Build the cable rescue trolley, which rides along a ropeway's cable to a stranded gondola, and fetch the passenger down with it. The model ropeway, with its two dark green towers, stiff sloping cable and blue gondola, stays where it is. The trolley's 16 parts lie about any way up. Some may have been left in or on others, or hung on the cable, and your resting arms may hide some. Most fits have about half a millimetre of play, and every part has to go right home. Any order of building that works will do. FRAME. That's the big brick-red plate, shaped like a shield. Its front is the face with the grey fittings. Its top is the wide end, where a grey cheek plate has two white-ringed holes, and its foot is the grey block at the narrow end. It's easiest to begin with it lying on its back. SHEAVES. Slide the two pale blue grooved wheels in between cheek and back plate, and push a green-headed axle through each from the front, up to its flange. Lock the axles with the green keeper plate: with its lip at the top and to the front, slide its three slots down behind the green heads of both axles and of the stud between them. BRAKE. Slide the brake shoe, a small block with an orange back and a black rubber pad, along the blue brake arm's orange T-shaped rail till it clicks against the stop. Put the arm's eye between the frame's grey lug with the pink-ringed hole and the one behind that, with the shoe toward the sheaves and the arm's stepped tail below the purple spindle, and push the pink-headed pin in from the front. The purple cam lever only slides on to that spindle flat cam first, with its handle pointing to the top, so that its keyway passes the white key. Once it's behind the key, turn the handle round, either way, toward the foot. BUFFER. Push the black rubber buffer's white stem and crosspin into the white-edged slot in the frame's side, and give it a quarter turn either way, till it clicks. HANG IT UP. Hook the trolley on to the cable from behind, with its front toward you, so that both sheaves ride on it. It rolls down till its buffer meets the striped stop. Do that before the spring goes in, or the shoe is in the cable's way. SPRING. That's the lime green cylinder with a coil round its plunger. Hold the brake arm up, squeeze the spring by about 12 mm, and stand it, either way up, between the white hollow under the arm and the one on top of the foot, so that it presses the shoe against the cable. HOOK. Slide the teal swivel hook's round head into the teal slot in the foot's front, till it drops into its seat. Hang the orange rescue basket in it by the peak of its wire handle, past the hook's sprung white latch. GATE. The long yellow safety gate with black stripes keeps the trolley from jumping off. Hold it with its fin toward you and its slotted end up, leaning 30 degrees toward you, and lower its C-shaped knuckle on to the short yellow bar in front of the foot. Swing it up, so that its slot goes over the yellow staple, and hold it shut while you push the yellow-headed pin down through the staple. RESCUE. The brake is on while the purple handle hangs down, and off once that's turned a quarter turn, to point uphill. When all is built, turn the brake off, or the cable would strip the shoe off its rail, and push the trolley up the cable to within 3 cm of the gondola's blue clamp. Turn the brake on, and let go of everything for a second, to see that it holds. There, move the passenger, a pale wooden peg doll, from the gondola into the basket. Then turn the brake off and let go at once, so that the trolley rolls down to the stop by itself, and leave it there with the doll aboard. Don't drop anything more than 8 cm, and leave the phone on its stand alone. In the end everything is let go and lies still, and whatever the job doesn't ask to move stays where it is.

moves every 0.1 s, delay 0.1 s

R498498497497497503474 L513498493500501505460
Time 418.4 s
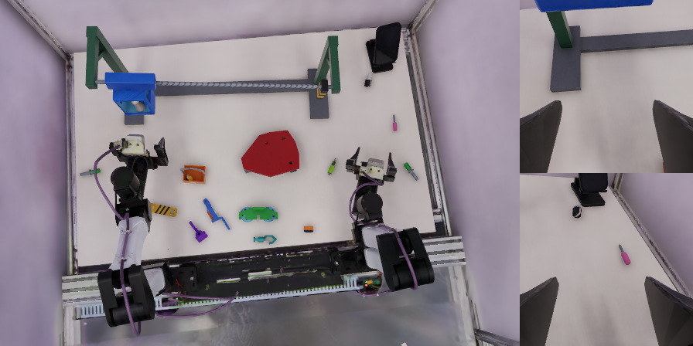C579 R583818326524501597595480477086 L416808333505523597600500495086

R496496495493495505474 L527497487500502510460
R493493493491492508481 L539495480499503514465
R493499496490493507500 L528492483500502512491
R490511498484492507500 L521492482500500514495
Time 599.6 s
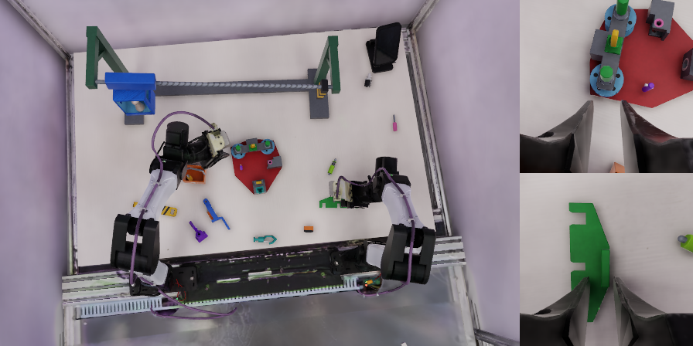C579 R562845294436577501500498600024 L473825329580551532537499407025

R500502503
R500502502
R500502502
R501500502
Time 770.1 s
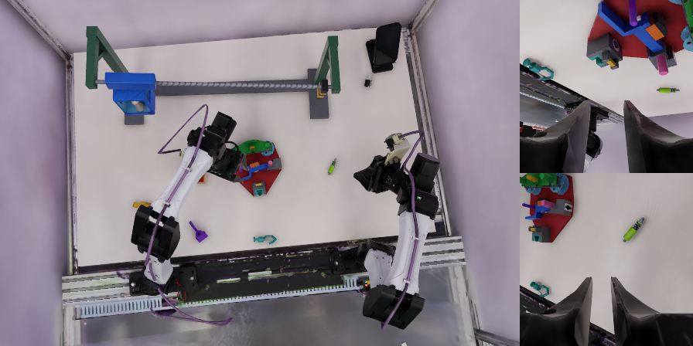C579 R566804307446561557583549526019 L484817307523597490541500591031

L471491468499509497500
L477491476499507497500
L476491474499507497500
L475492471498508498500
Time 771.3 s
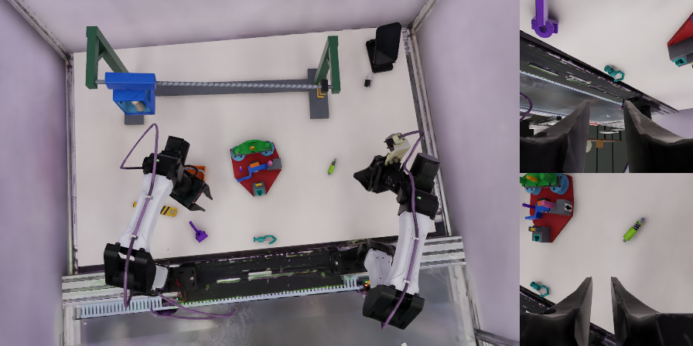C579 R566804307446561557583549526019 L458815285525595483558499581031

L482521479497514497500
L485519486500513497500
L487516491501512497500
L486517491501510497500
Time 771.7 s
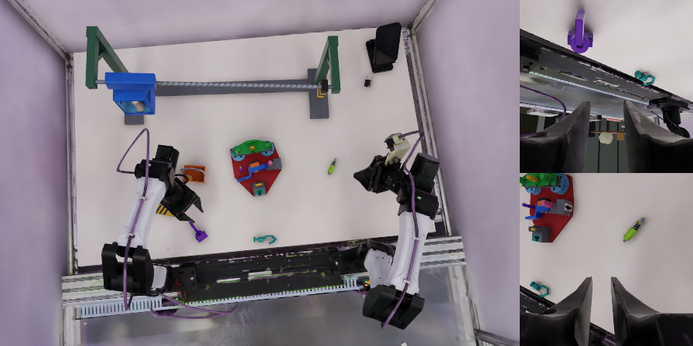C579 R566804307446561557583549526019 L451822278525594476568501573031

L487516492501508498500
L489514493501507499500
L492512494500506499500
L493510495500506500500
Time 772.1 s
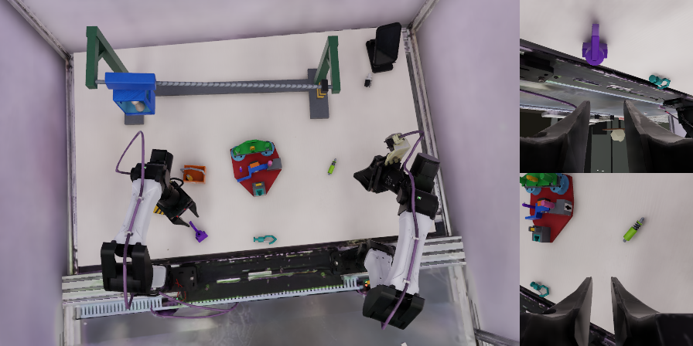C579 R566804307446561557583549526019 L448825275525593474572499569031

L493510495500505500500
L492511494500505500500
L492511494499504500500
L494509495499503500500
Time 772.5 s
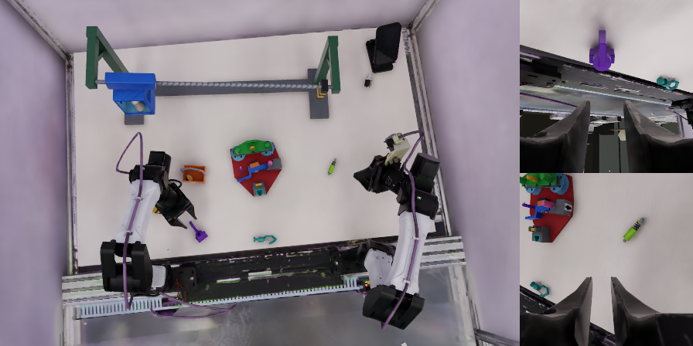C579 R566804307446561557583549526019 L446827274525593474575498566031

L496506497
L498505498
L498505498
L499505498
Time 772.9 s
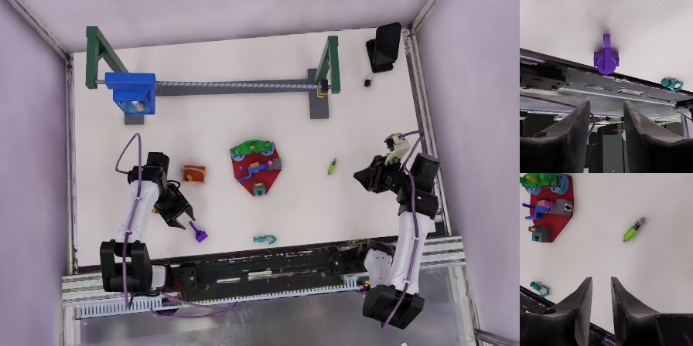C579 R566804307446561557583549526019 L445827274525593474576498565031

L499504498
L499504498
L499503498
L499503498
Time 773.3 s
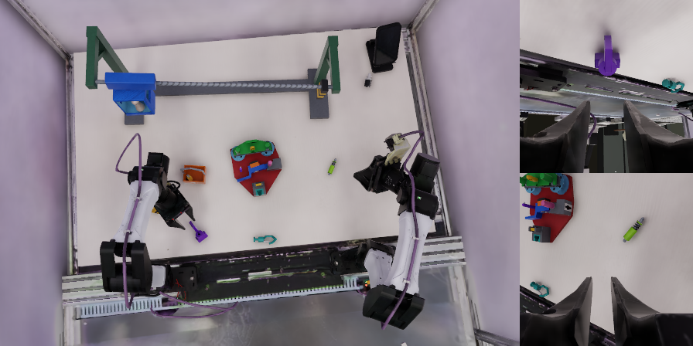C579 R566804307446561557583549526019 L445828274525593474577498564031

L500502499
hold
hold
hold
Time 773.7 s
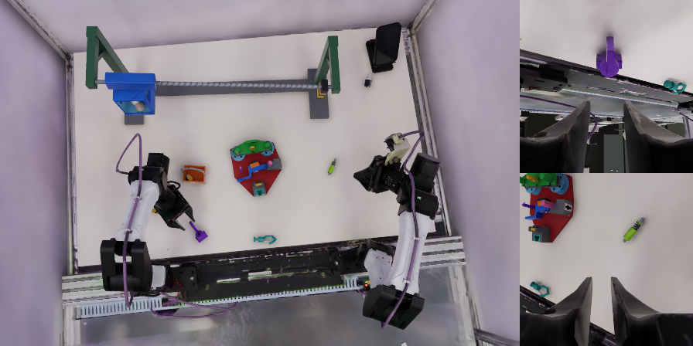C579 R566804307446561557583549526019 L444829273524593473577499564031

hold
hold
L503511499500501501492
L505519497500502501492
L506526496499503502494
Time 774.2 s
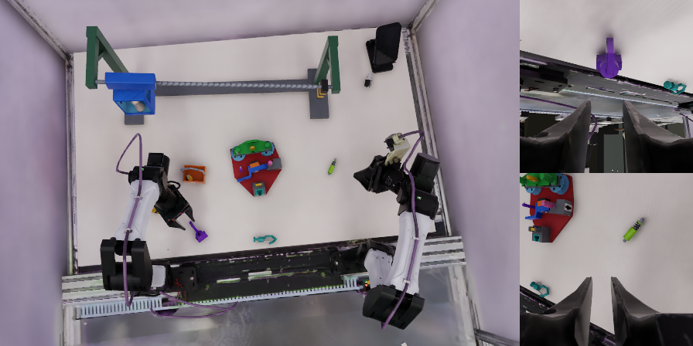C579 R566804307446561557583549526019 L444830273524593472577499564027

L506523498499503502500
L506519501
L505516502
L504513500
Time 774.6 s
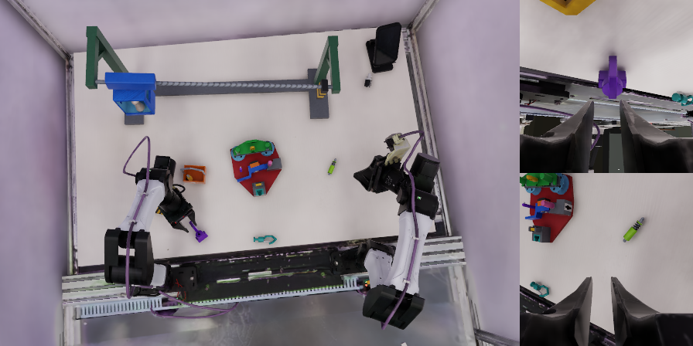C579 R566804307446561557583549526019 L446836272522593470579501561024

L504512500
L504511500
L504511499
L504510499
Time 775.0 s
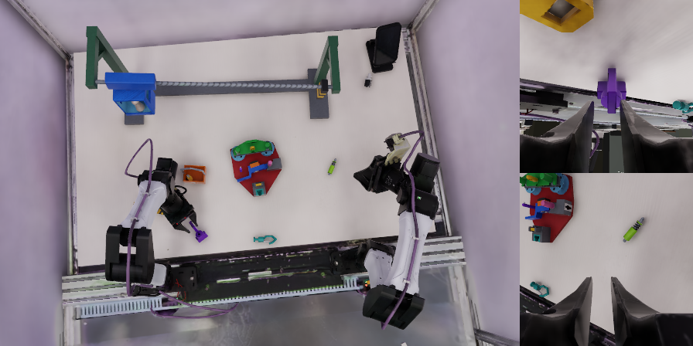C579 R566804307446561557583549526019 L446840271522593470579501561024

L504508499
L503505500
L503503500
L503502500
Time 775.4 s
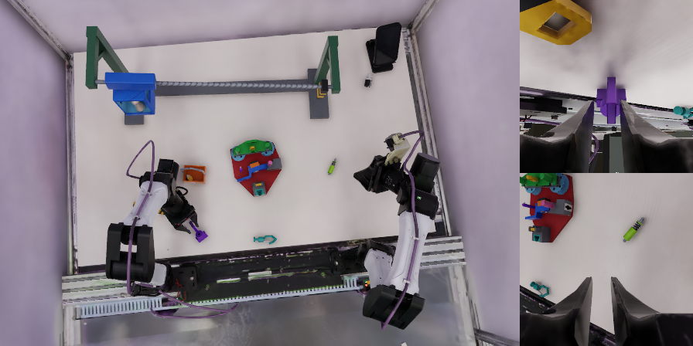C579 R566804307446561557583549526019 L446842271522593471579501561024

L503501499
L503501498
L502500498
hold
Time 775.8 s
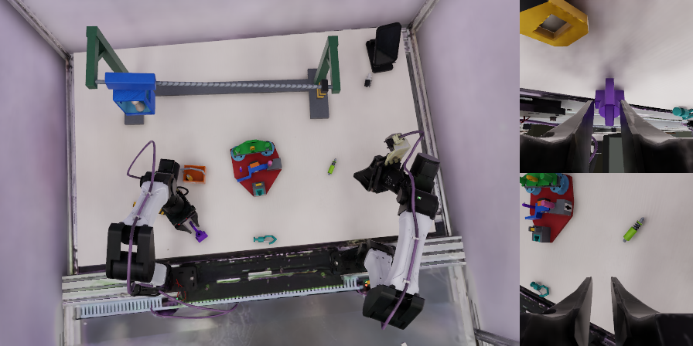C579 R566804307446561557583549526019 L447842271522593471579501562024

hold
hold
L500500500500500499476
L500500500500500499476
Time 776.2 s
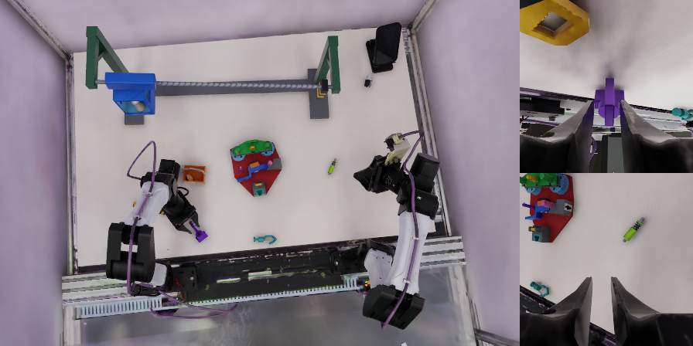C579 R566804307446561557583549526019 L447842271522593471578501562019

L500500500500500499485
L500500500501500500493
L500500500501500500493
L500500500500500500493
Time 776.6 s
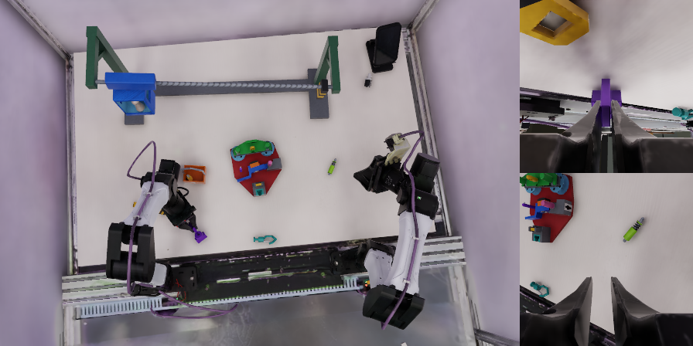C579 R566804307446561557583549526019 L447842271522593471578501562008

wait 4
L500478501501500500493
L501456501502501500493
L505443503506505502493
L510438507511509504493
L514446504513514506493
L514453502513515508493
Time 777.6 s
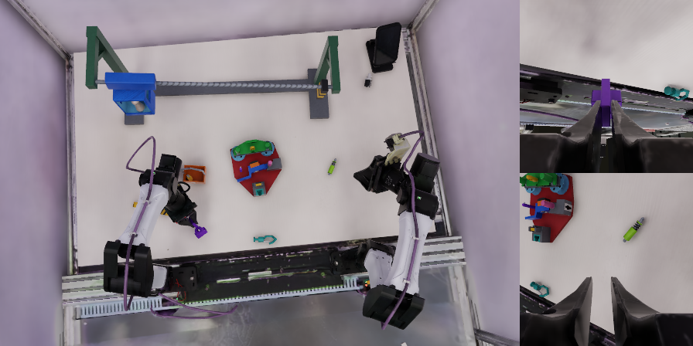C579 R566804307446561557583549526019 L450829274520596479582496557008

L514461509513514509493
L516465518514513509493
L518474529513510507493
L519483536511508507493
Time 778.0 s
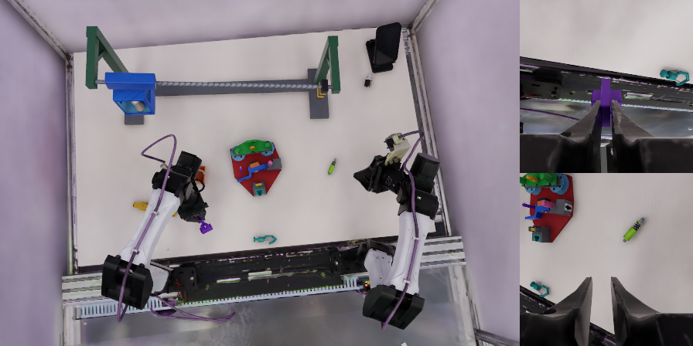C579 R566804307446561557583549526019 L456818277512599491591493541008

L517492537508505506493
L518496539507505506493
L520495542508505505493
L523494546510505504493
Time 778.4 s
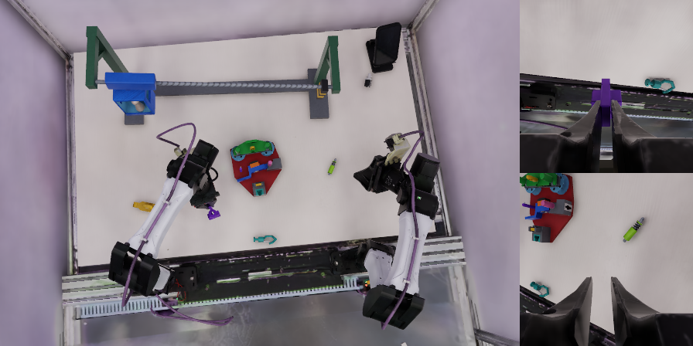C579 R566804307446561557583549526019 L462816287506600497594495534008

L516495535508504503493
L516496534508504503493
L517495537508505503493
L523494546510506503493
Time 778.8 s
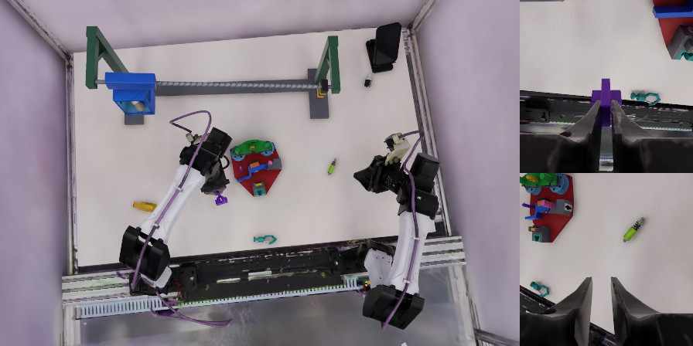C579 R566804307446561557583549526019 L469816299503600503595496529008

L517495535508505503493
L515496532507506504493
L516494534508506504493
L521493543509508504493
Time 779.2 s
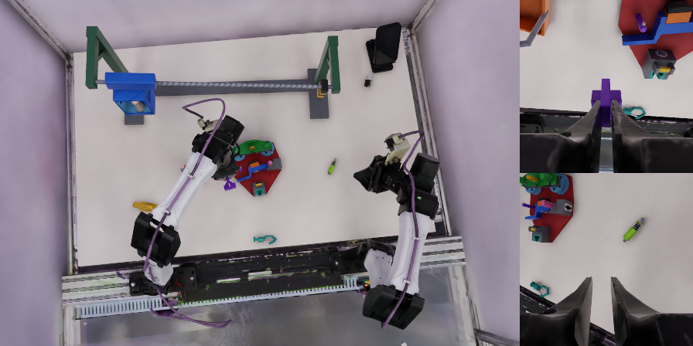C579 R566804307446561557583549526019 L474816308502600507596496526008

L516496533507507503493
L513502528506506504493
L509504523505506504493
L509501523506505503493
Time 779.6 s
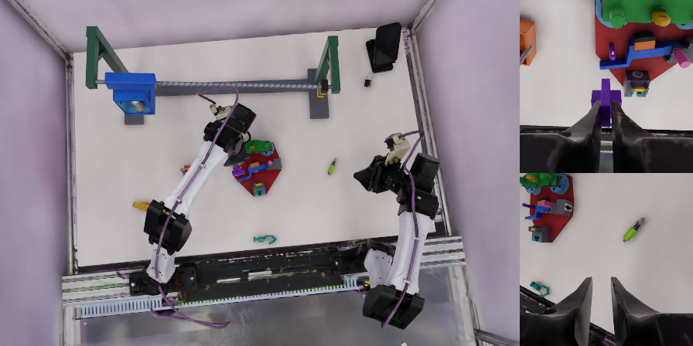C579 R566804307446561557583549526019 L480817318501599513598497521008

L507507517505504503493
L503510510504503502493
L502511509504503501493
L502513508504503501493
